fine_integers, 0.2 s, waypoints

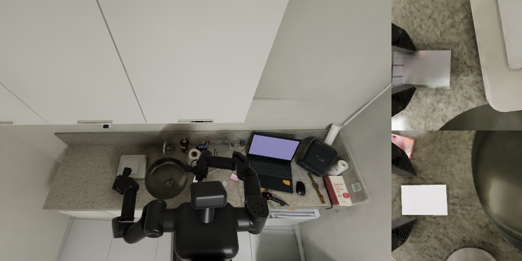R 333 8 15, -2 -1 -100, 93 -37 -1, 65. L 251 540 28, 0 -1 -100, -17 -99 1, 52. Camera -112 36 1460, 54 0 -84, -1 -100 -1
33330,808,1510,-26029,-17585,347,6454,25097,53973,2795,31172,-2609,9,5176

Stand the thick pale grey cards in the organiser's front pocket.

33726,623,3380,-26053,-17641,50,6576,25376,49634,4683,30835,-4969,928,3722
